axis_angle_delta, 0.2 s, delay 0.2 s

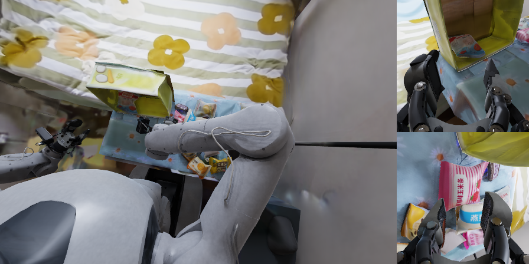R 324 -43 139, 37 14 -92, 92 -16 35, 49. L 239 350 147, 84 -54 1, -54 -84 0, 55. Camera 215 -202 868, 14 3 -99, 19 -98 0

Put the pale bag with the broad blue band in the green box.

right position: 0.0 0.0 0.0; rotation: -0.29 -0.45 0.84 0.1; gripper: 4.6
left position: 0.0 0.0 0.0; rotation: -0.48 -0.53 0.70 0.1; gripper: 5.5
